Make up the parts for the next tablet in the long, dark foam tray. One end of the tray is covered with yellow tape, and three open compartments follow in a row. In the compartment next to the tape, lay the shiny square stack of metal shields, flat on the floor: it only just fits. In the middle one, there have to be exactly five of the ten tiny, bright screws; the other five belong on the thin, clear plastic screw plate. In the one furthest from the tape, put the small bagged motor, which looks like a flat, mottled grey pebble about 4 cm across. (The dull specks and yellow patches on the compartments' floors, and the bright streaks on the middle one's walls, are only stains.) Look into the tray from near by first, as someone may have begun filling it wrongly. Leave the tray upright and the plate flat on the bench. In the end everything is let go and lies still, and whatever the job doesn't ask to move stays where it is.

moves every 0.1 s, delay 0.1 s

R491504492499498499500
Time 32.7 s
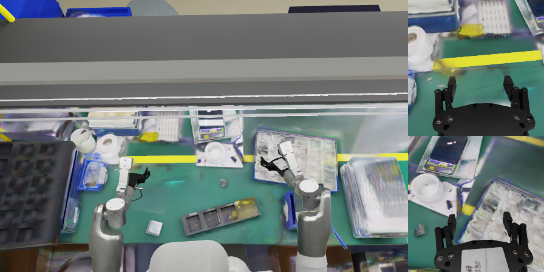C564 R560777358471556577593499536071e578767235 L426781347505559580600501493070e411769222

R482508484499496499500
R471514474496487496500
R465517468493480493500
R467517468493476491500
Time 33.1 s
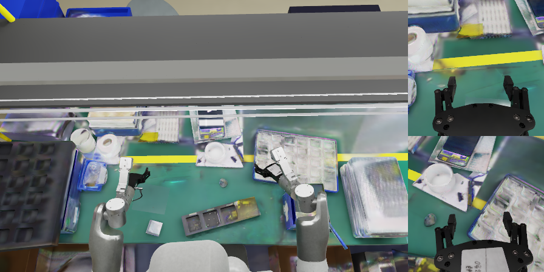C564 R552780351464560571588497548071e581765231 L426781347505559580600501493070e411769222

R468516470493475491500
R472516471492476491500
R473514473492476491500
R474514474493476491500
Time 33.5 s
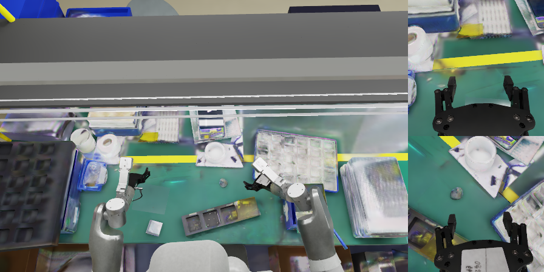C564 R539786338450571549566494575071e594756234 L426781347505559580600501493070e411769222

R473514475493475491500
R471514473493475491500
R471514473493476491500
R468515470494479492500
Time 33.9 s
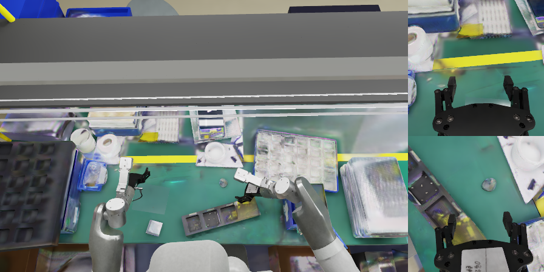C564 R528792327447582523535496594071e602748244 L426781347505559580600501493070e411769222

R466515470495481493500e503490529
R470511474497489497500e502494518
R478508481500496498500
R488505488
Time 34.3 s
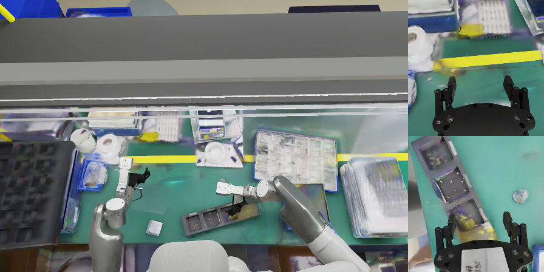C564 R517797316451586508516499599071e602745253 L426781347505559580600501493070e411769222

R494502493
hold
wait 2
R500505510501495498500
R500510521502490496500
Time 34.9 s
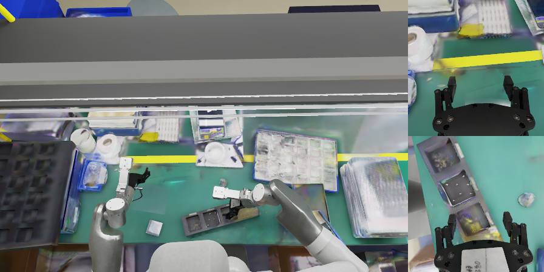C564 R515798314451587507513499599071e601746255 L426781347505559580600501493070e411769222

R500512528503483493500
R500512527504478490500e491486548
R500510526505477489494e490482548
R502510525505477489494
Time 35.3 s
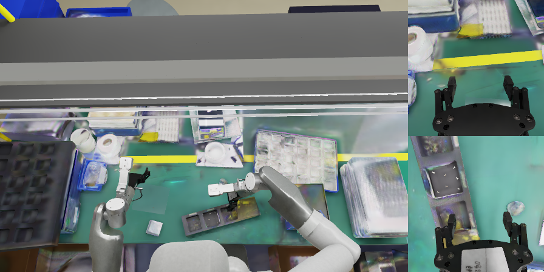C564 R515803323459591500487494599070e597744268 L426781347505559580600501493070e411769222

R501510523505477489494
R500510522505477489500
R499510521505476490500e483481535
R500510521505476490500e483478535
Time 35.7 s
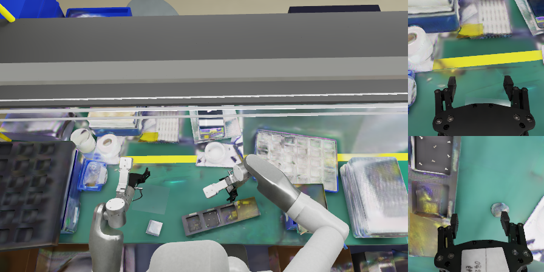C564 R515808332474597496454491588064e590740282 L426781347505559580600501493070e411769222

R503511523505477488495
R501512523505477488500
R500516522504477489495
R501519523504477489500e474484525
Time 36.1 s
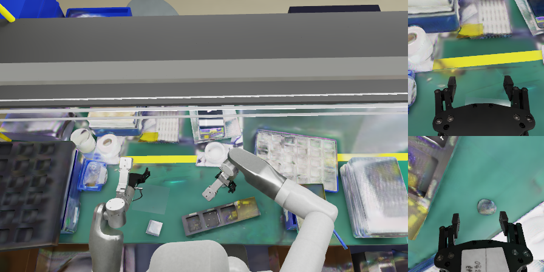C564 R515813341490600497426495567060e582734293 L426781347505559580600501493070e411769222

R501521519503485493500e479484521
R502520517502493496500
R503513509
R501505503
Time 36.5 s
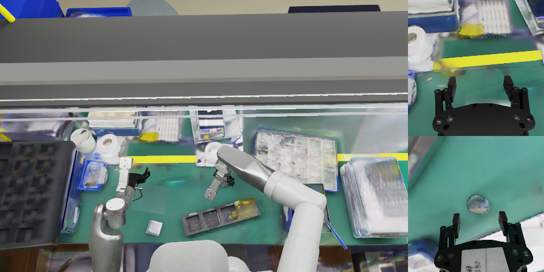C564 R515820347499600500415499552058e574731299 L426781347505559580600501493070e411769222

hold
hold
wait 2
R501507500500500500495
R501513500500500500495
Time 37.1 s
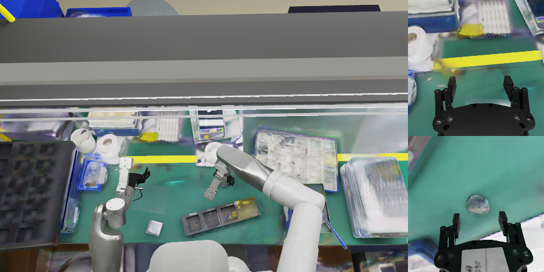C564 R515821348499600500414499552058e573731299 L426781347505559580600501493070e411769222

R502516499500500500492
R502515500500500500494e495496504
R501513499e495493506
R502509502
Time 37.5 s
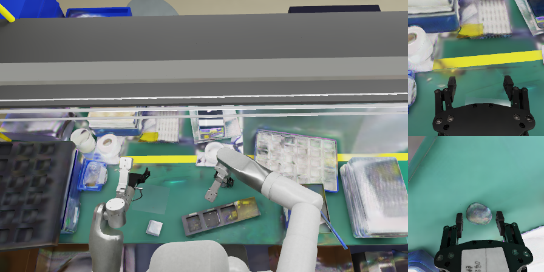C564 R515828347498600500414498552050e572732300 L426781347505559580600501493070e411769222

R501506502
R501505501
R500504499
R500502499e497493504
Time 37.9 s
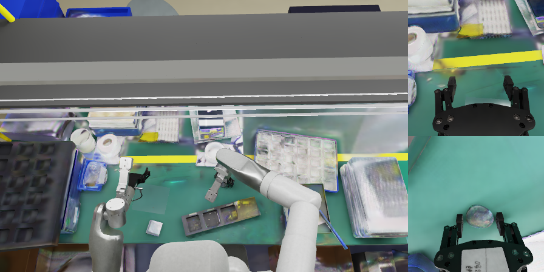C564 R515830348499600501414499552049e570731300 L426781347505559580600501493070e411769222

R500502499500500500483e497492505
R501502499500500499483
R500503499500500499488
R501502498499500499494
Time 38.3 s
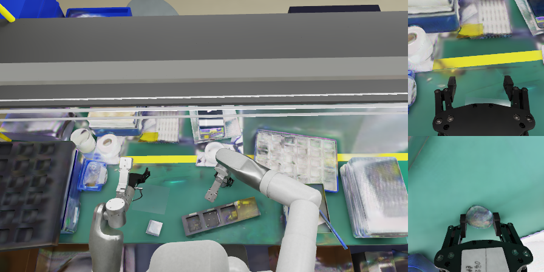C564 R515830349499600501414498552039e570729301 L426781347505559580600501493070e411769222

R501492498499500500494
R501483498499500500494
R501477501500500500504e507480505
R499476503e506479506
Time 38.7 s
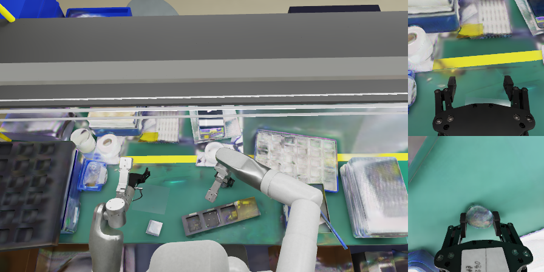C564 R515827347499600499414500552039e571728302 L426781347505559580600501493070e411769222

R502485503
R501494501
hold
hold
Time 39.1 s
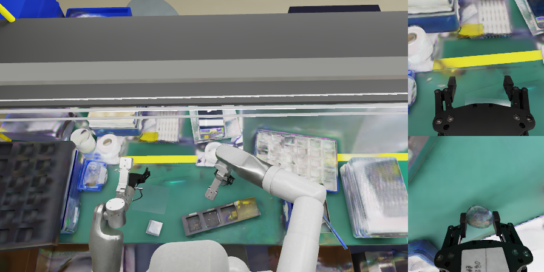C564 R515822348499600500414499551039e572723303 L426781347505559580600501493070e411769222

hold
R495490493
R490482486
R477479473501501500500
R469480464
R460484452500501501500e493488507
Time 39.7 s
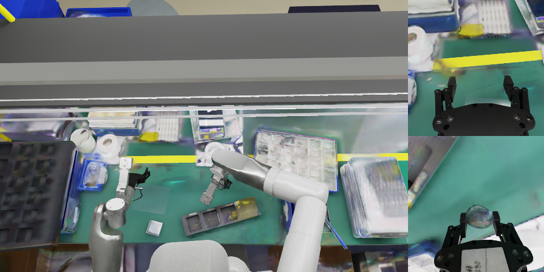C564 R510816340500600500416500554039e573721303 L426781347505559580600501493070e411769222

R457487448500502501500e486488509
R457491446
R456494445500500501500
R460500448
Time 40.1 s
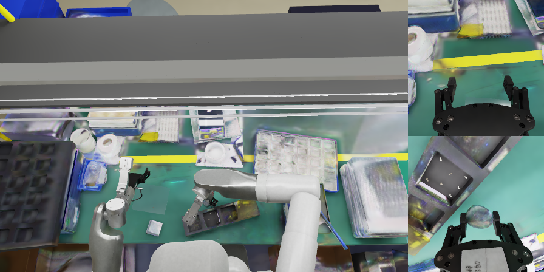C564 R495811320500600501418499557039e567719306 L426781347505559580600501493070e411769222

R464504452499500501500e467502508
R474509465e471499507
R483511479
R492508490
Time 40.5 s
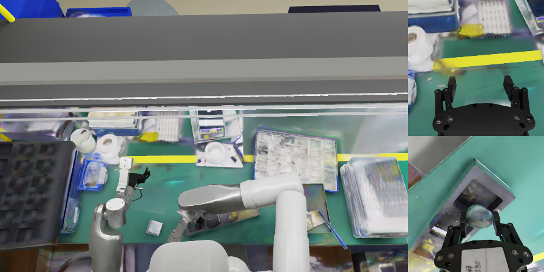C564 R483814303499600500418499557039e557721308 L426781347505559580600501493070e411769222

R497504496
hold
hold
R500507501
R501514501
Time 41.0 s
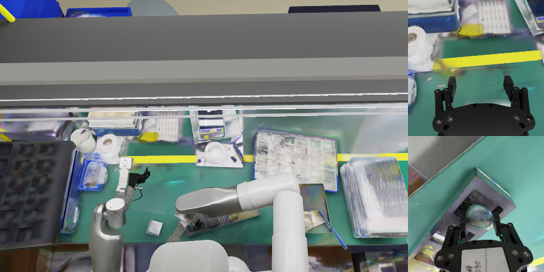C564 R482815301499600500418499557039e555722308 L426781347505559580600501493070e411769222

R502515499
R501513499e495501501
R499511499e494499501
R500510501
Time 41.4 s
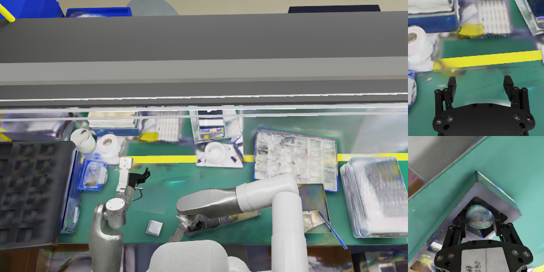C564 R482821301499600500418499557039e554724307 L426781347505559580600501493070e411769222

R500507501500500499514
R500504499500500499507
hold
hold
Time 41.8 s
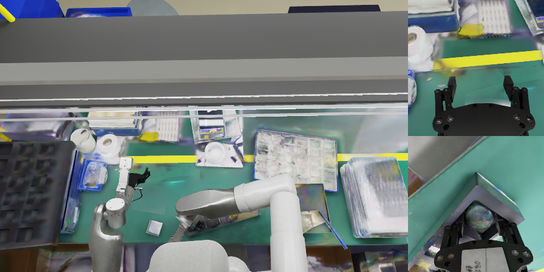C564 R482823301499600501418499557047e553724307 L426781347505559580600501493070e411769222

hold
hold
R500491500 L512504494500508504500
R500481500 L523508487499516508500
R506471506499502502500 L530511482499522512500
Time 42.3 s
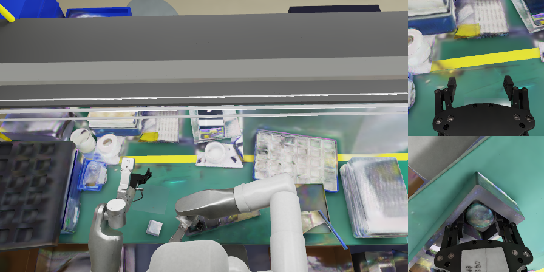C564 R482821301500600500418500557046e554723307 L429782346509560580599504486070e407767222

R513467512499504503500 L531511481499525513500
R528467523499513507500 L530512481498526514493
R536468529498521511500 L527511483499526514493e455465520
R543473533497526512507e571490471 L526509485499526514490e460465525
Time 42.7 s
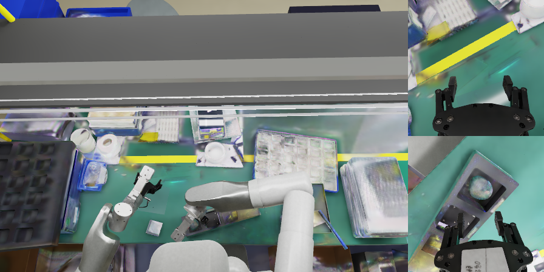C564 R490809306493600498426496567046e567717306 L441786339525564573586520453066e390757223

R541477532497527513507 L524510485499526514493
R540481531498527513510 L523509487499526514490
R539483528497527514506 L522510487499526514493
R538485527496527514508 L521508488500526513491
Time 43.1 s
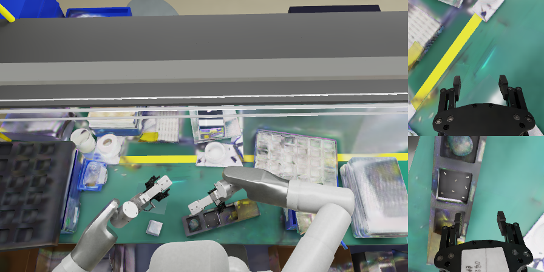C564 R505801318475597499457490590055e591715293 L452790333537572559558532425054e378745234

R539486528497528513506 L521508488499525513494
R541487530497528512508 L520508489499525514490
R542487530497527513506 L522507490500526513493
R546487533497527513507 L522508489500526513490
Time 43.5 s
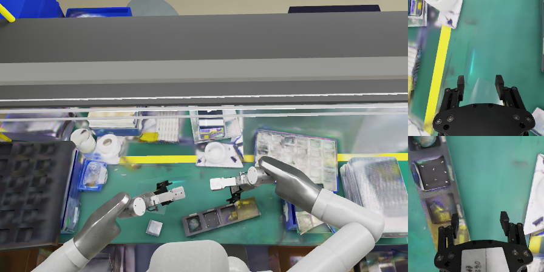C564 R519796329458590506495491599064e606715278 L461794328541580543520538410044e376739246

R549488534497527512505e516500467 L522508489499525513494
R552487537498524510500e511500475 L523508489499526513491
R552488537498520509500 L523508490500526513494
R544490530499511505500 L522509489499525513490
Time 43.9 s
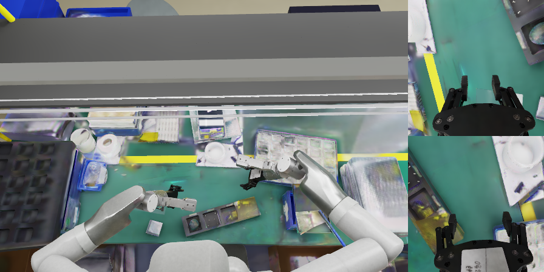C564 R537791343447583518530498595069e612714268 L470798323538589526478536409034e380737260

R534492523500504501500 L523509488499525512493
R517494514 L524509488500526512491
R505495508 L524510487499526513494e529484541
R499497502 L525510487499526513492e534480543
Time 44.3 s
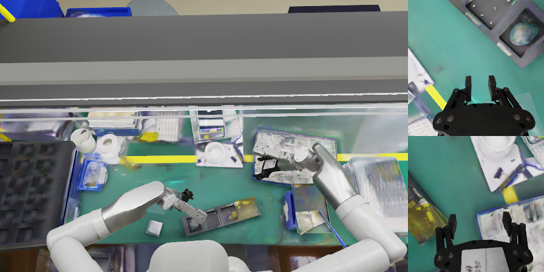C564 R548789350447582521536500593069e612713267 L479802318529595512442527423023e390735274

R499498502 L523510489500526514494
R499498502 L525513487500526514495
R499497502 L528515486500526513500
R500498502 L531518483499525513500e557481530
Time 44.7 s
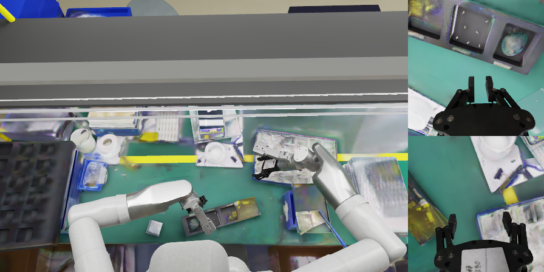C564 R548789350447582521536500593069e612713267 L489807312513599502414512450016e405730289

L532520482499524512500e563479527
L525521490502515508500
L519522491501505503500
L509515494e516499502
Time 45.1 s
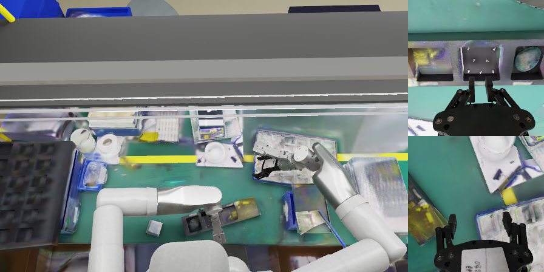C564 R548788350446582521536500593069e612713267 L501814307500600500403500474015e424725298

L503506497e508494503
L499500503
hold
hold
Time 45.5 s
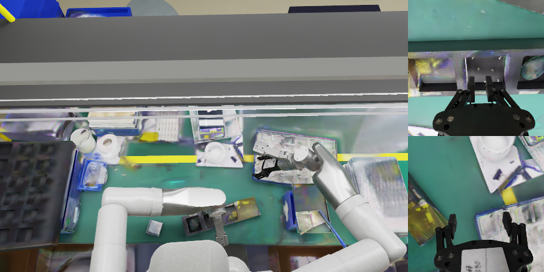C564 R548788350446582521536500593069e612713267 L502817305500600499403500474015e427725298

hold
L500505499
L501510497
L500514497e508496502
L500515498e509494503
L498512502
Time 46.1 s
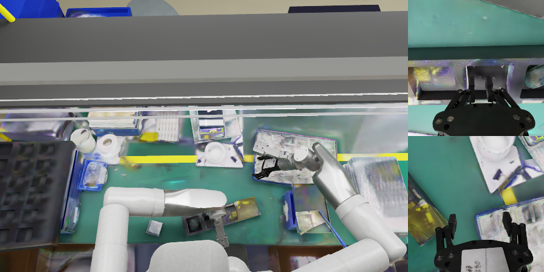C564 R548788350446582521536500593069e612713267 L503821304501600499403500474015e429725298

L498510501
L500508499
L500506499
L500505499500501500495
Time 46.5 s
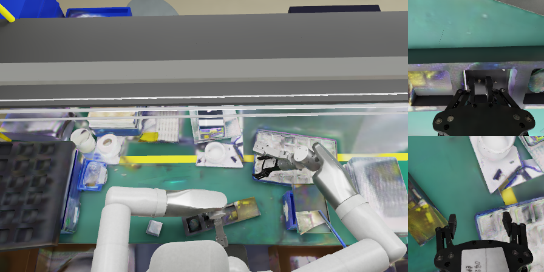C564 R548788350446582521536500593069e612713267 L502824305500600499403500474015e430725299

L500505499500501500495e505496501
L500505499500500500495e505496502
L499505499500500501495
L499505498500500500495
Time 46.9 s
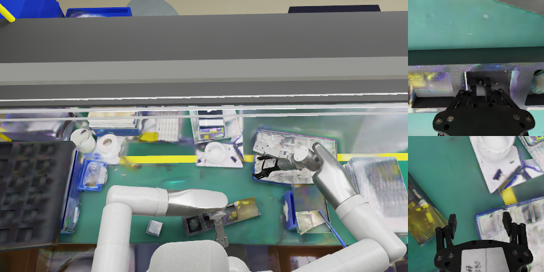C564 R548788350446582521536500593069e612713267 L503825305500600499403500474010e431724299

L498504498500500500495
L498494498500500501495
L498483498
L499478499
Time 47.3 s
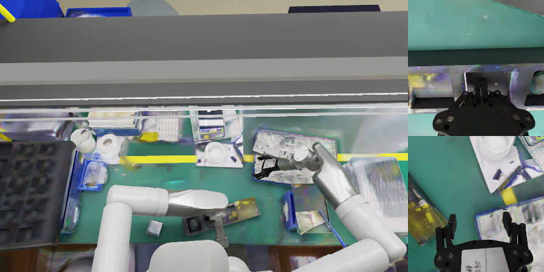C564 R548788350446582521536500593069e612713267 L502824305499600500403499474001e431723299

L501477501
L501486501500500499508e499487504
L501494501e500491502
hold
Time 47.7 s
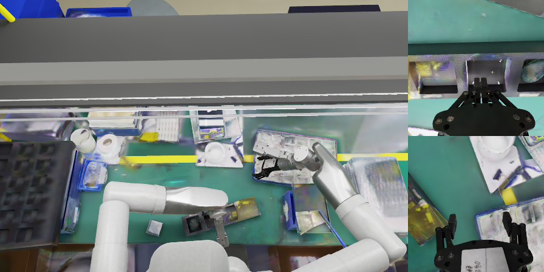C564 R548788350446582521536500593069e612713267 L503817305500600499403500474001e430719300

hold
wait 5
L489494504500499500500
L479488509500497500500
L462489518500490500500
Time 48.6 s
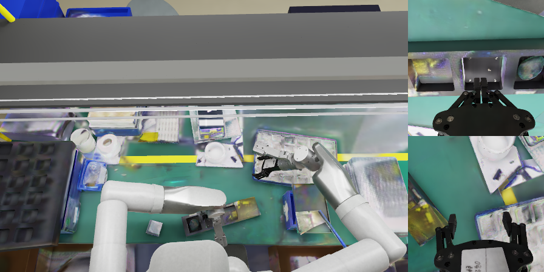C564 R548788350446582521536500593069e612713267 L500816306500600499404500473001e427717300

L451491522500484500500e458481496
L439497527500478500500e452482492
L434500530500475501500
L431505529500472501500
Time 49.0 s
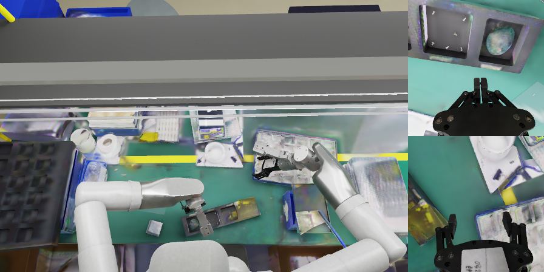C564 R548788350446582521536500593069e612713267 L480813314500600499413500451001e411711297

L433508528500471500500
L435514526500473500500
L436519527500474500500
L448523522500482500500
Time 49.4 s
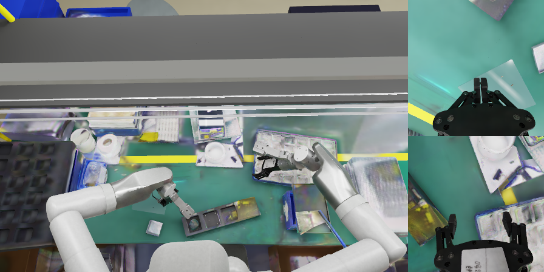C564 R548788350446582521536500593069e612713267 L453817324500600499438500422001e395711289

L458526517500489500500
L476525509499495500500
L484524504
L495513501500500500514
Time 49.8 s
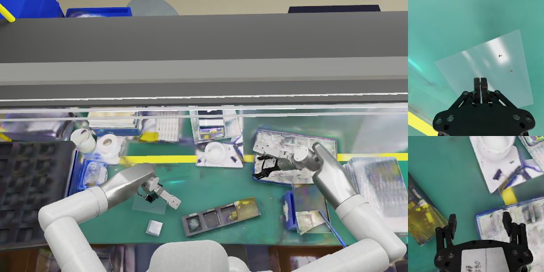C564 R548788350446582521536500593069e612713267 L439827330501600500449500414001e391715285

L498505499500500500513
L500500500500500500509
hold
hold
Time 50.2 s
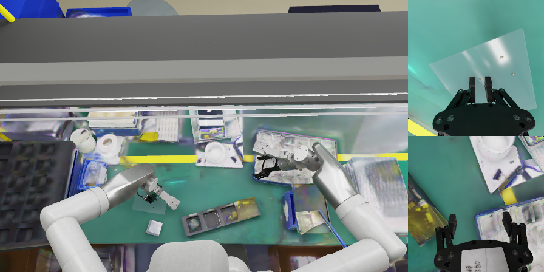C564 R548788350446582521536500593069e612713267 L438829330500600500449500414013e391716285

hold
L500491492498497498500
L500482485497495495500
L501479478497493491518
L501481472496491490518
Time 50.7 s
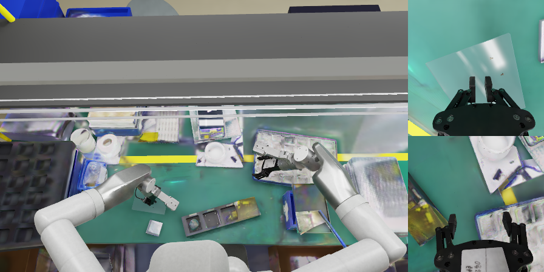C564 R548788350446582521536500593069e612713267 L438825326506600497453500412016e387715282

L500485470496490490528
L501488472496491490518
L501491470496491490526
L501492469496491490517
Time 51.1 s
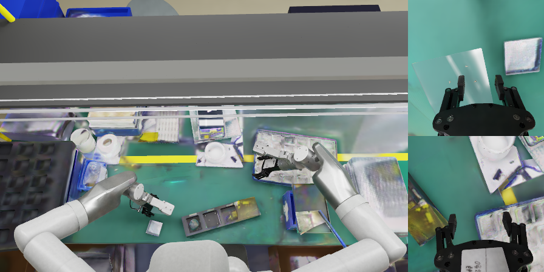C564 R548788350446582521536500593069e612713267 L439819314520598493465501406048e377713271

L500495464496492491519
L500498461496493491511
L501505468497496495506
L499511476
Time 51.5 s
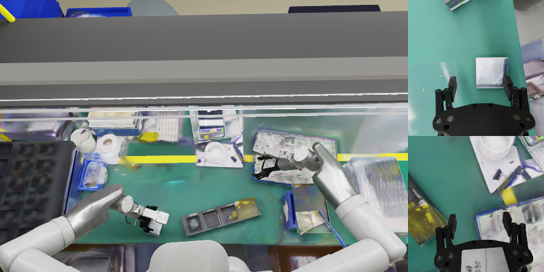C564 R548788350446582521536500593069e612713267 L440818301533594492476500403068e371712260

L500508488e498506493
L500503494e498504495
hold
hold
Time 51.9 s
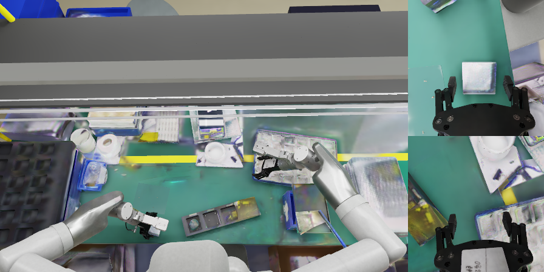C564 R548788350446582521536500593069e612713267 L440820296533594491476499403069e370714257

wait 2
L499506500
L498512500
L498515500500501500500
L498515499
